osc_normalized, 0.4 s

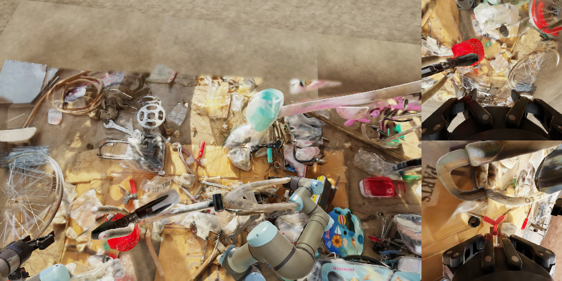R 514 -551 104, 43 51 -75, 19 76 62, 12. L 381 513 568, 45 -3 -89, 3 100 -2, 87. Camera 235 -127 1615, 37 -7 -93, -19 -98 0

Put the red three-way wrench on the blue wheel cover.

[-0.612, -0.125, 0.174, -0.032, 0.025, -0.014, 0.99, 0.000, 0.000, 0.000, 0.000, 0.000, 0.000, -0.99]
